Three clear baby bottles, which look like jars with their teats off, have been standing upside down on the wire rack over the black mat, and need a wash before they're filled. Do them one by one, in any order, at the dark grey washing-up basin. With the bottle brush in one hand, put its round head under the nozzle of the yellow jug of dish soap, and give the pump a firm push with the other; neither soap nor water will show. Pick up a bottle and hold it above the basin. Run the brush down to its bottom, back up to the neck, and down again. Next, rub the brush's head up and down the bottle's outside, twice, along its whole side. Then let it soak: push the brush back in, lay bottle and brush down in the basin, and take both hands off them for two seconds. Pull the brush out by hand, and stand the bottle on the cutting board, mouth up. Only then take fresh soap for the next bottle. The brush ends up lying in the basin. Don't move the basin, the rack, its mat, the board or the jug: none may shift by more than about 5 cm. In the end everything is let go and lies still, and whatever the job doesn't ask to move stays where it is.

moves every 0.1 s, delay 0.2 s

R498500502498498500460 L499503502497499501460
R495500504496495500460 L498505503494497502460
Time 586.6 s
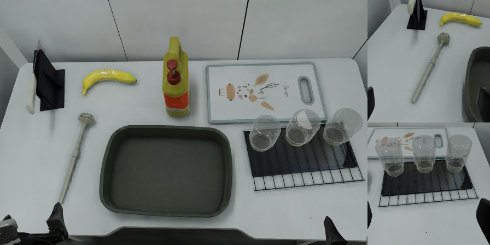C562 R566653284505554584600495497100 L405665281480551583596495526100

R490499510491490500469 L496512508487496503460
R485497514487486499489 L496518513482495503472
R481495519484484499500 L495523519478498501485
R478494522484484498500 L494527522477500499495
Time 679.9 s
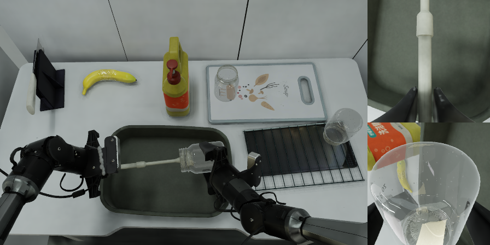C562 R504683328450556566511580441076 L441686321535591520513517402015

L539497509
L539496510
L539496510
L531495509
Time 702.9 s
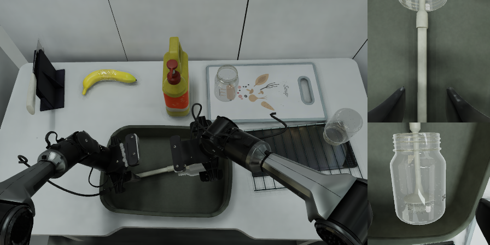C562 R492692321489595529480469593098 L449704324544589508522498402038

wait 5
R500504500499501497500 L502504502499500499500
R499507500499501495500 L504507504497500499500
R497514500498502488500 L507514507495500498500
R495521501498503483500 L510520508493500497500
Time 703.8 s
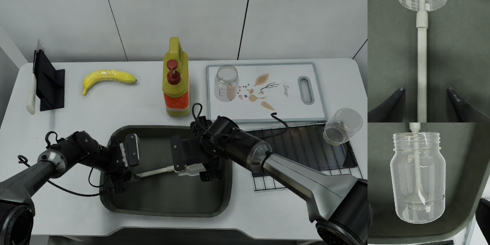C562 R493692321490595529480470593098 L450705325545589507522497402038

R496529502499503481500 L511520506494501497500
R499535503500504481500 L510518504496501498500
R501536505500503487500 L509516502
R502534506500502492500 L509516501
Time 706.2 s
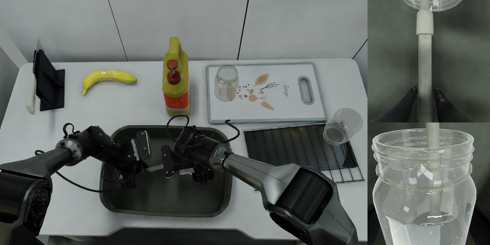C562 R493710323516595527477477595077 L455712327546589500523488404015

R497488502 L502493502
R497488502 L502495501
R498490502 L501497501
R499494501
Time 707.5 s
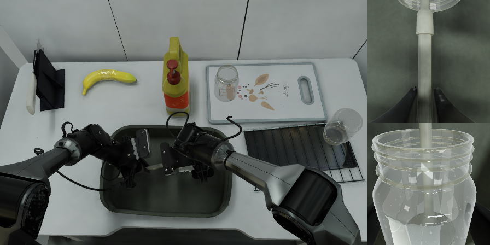C562 R492706324514595528478475594077 L455708327546589501522489403015

R509472502514500502490 L480461494503500506490
R512479503513499502490 L472472492504499504490
R515487505512499502490 L466485491505499503490
R517492505512499502490 L463491491505499502490
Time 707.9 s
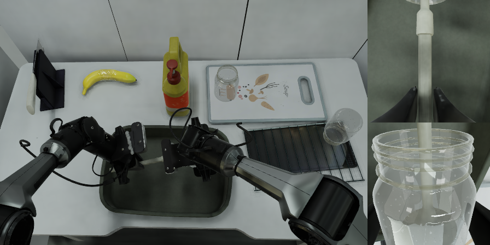C562 R494696325511591540479462590077 L451694326542591504521495402015

R518493506512500502490 L470494491505500502490
R519494506511500502490 L478495492505500502490
R519495509510501503490 L482494494505500502490
R518496511509502505490 L482495494505500502490
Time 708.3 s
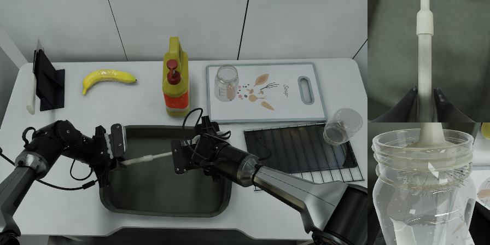C562 R500693327509586551480451585077 L441689325540591511522502402015

R519498518506506511490 L486495500505498502490
R519499523504510516490 L491496505505497503490
R519499526502513519490 L492491516508493506490
R519500526502514521490 L490486527513489508490
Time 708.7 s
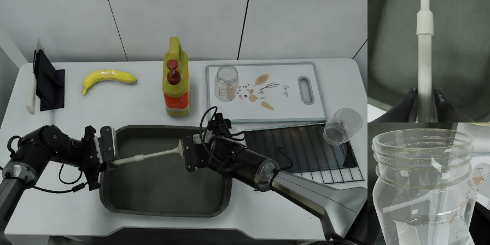C562 R506690332505582557490443582077 L437686324538591517522509403015

R518501525502514521490 L488480537517486508490
R518501526502514521490 L488477542519485507490
R518501526503514522490 L490479542516486505490
R518500527503514522490 L492481541514488503490
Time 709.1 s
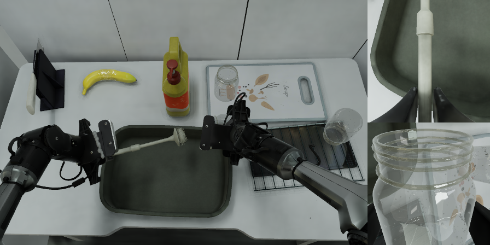C562 R512688342497580559516442580077 L434680331528590532532523408015

R518500527504514522490 L494488534509492501490
R518499528505514521490 L496495528505495501490
R519499528505515522490 L498500519503498500490
R519500529506515522490 L498501512
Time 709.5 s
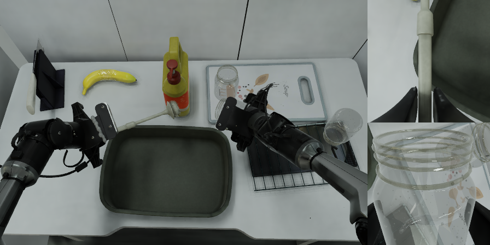C562 R519686352489576564541445572077 L432675341522587544539534414015

R520502529506515521490 L499501509
R521505529506515521490 L499501508
R522508530506515520490 L500501508
R522508530507515521490 L499501507
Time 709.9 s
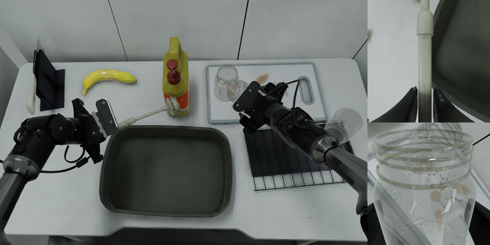C562 R525682362485568572562450561077 L432675342521587544539534414015

R523509531508515520490 L500500506
R524509532508515520490 L500500504
R526509532509514519490
R527509532510514519490
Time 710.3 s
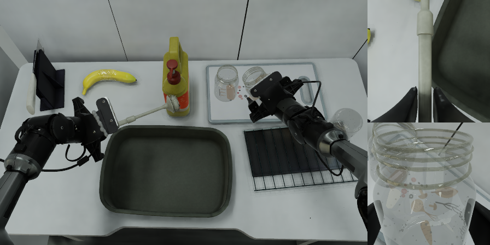C562 R535682375485558580582462542077 L432675343522586546539535415015

R527508534512514519490
R527506535513514519490
R528504536515514518490
R528503536516514517490
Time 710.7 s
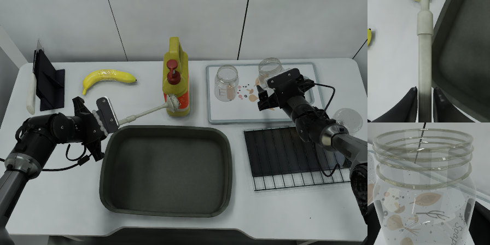C562 R545684385489547588593475525077 L432675344522586546539536415015

R527504535517514516490
R525505532516512514490
R519503524513509510490
R514506519510506507490
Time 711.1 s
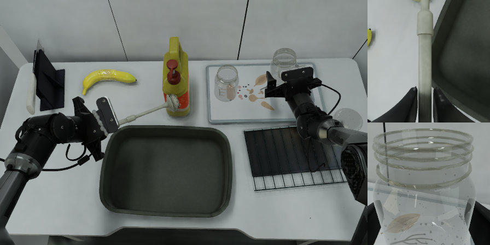C562 R555685396497531595599488507077 L432675344522586546539536415015

R510508515507504505490
R508510514506503504490
R506510511505503504490
R505508509505503503490
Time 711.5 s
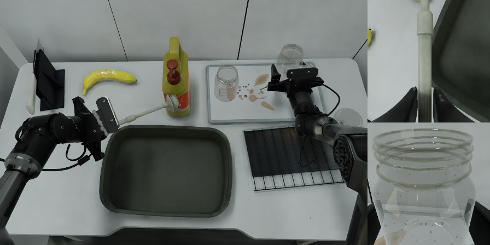C562 R559688401501524597600493501077 L432675344522586546539536415015

R504505507504502503490
R503505506504501502490
R502506505503501502490
R502507505503500501490
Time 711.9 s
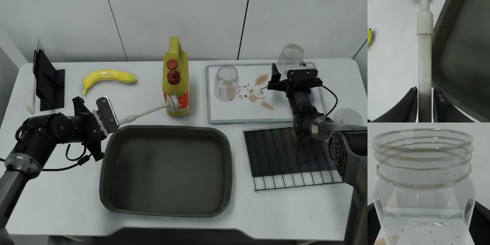C562 R560690404502522598600495499077 L432675344522586546539536415015

R501507505
R501505503
R501502502
hold
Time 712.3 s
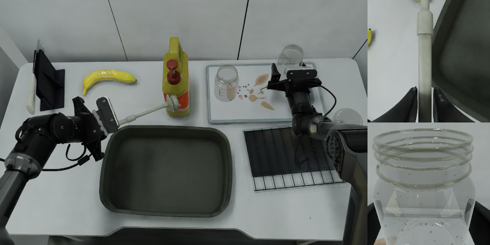C562 R561692405503521598600495498077 L432675344522586546539536415015

hold
hold
hold
hold
hold
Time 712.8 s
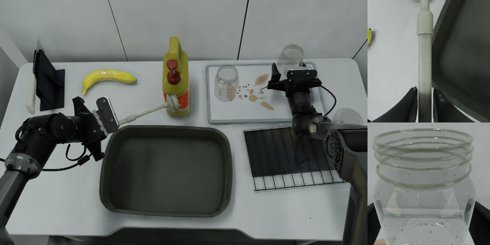C562 R561692405503520598600496498077 L432675344522586546539536415015

hold
hold
hold
hold
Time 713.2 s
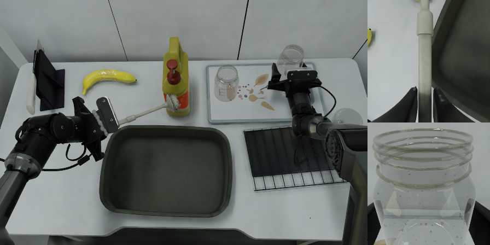C562 R561692405502519598600496498077 L432675344522586546539536415015

R500503499
R500505499
R500508499
R499511499
R499513499
R499513499
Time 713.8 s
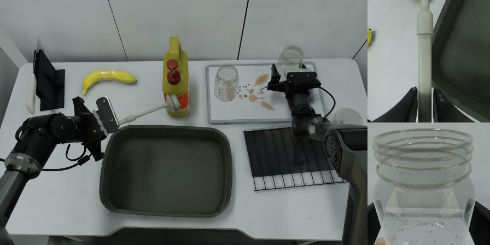C562 R561694405502519598600496498077 L432675344522586546539536415015

R499510500500501499490
R499507500
R500503500500501499523
R501501500500501499523
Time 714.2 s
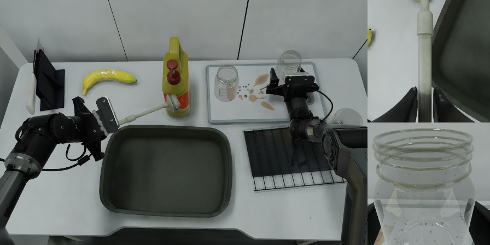C562 R561698405502519598600496498077 L432675344522586546539536415015

R500501500500501499518
R500503499
R501499495
R501495492
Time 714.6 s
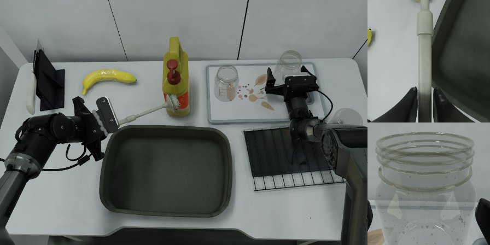C562 R561697405503518598600495498098 L432675344522586546539536415015

R501485483
R501475476
R499467473498499500500
R496465473
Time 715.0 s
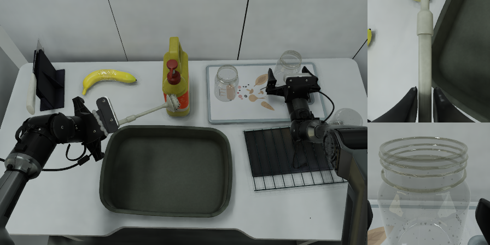C562 R561694401503519598600495498098 L432675344522586546539536415015

R487467476496497500460
R479472478493496500460
R470476482491494500460
R465479485490493500460
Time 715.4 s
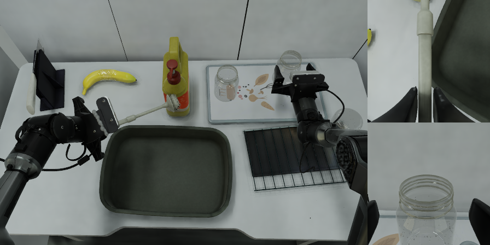C562 R559680395501519598600495500066 L432675344522586546539536415015

R464481487490492500460
R464481487490492500462
R464479489491492499478
R463476490492492499495
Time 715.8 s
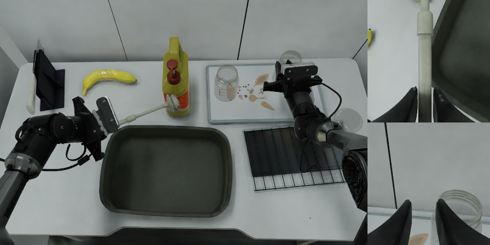C562 R548673392494527596600495508004 L432675344522586546539536415015

R462474490493492499500
R462475489493492499500
R463475489493492499500
R464475488492492499500
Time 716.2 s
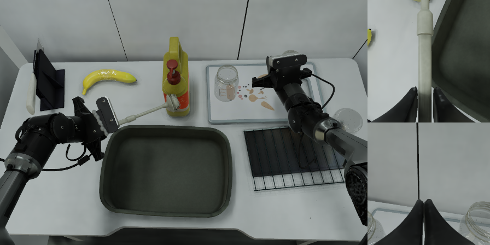C562 R537664390486533593598495517000 L432675344522586546539536415015

R464475488492492498500
R463474488493492498500
R463475488493492498500
R463475488494492498500
